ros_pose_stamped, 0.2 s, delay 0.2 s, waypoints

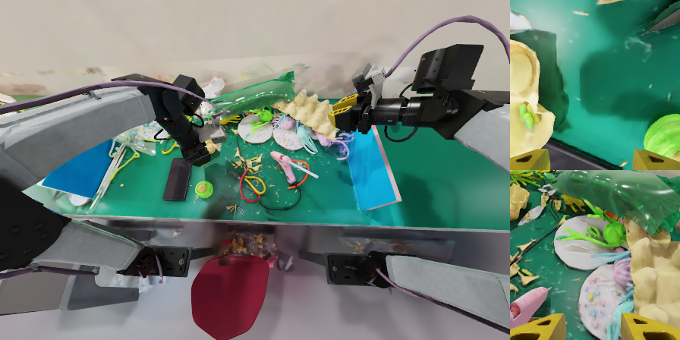R 380 -196 225, 47 74 -48, 84 -55 -1, 29. L 312 187 101, 4 -7 -100, -86 -50 0, 42. Camera 57 -3 550, 42 3 -91, 4 -100 -2
right_pose: {position: {x: 0.3804, y: -0.1959, z: 0.2252}, orientation: {x: -0.760, y: -0.406, z: -0.444, w: 0.247}}
right_gripper: {position: 0.0289}
left_pose: {position: {x: 0.3118, y: 0.1869, z: 0.1014}, orientation: {x: 0.867, y: -0.497, z: 0.035, w: 0.023}}
left_gripper: {position: 0.0423}

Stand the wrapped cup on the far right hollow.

right_pose: {position: {x: 0.3808, y: -0.1958, z: 0.2256}, orientation: {x: -0.757, y: -0.408, z: -0.447, w: 0.248}}
right_gripper: {position: 0.0293}
left_pose: {position: {x: 0.2255, y: 0.1884, z: 0.0994}, orientation: {x: 0.861, y: -0.508, z: 0.013, w: 0.009}}
left_gripper: {position: 0.0415}
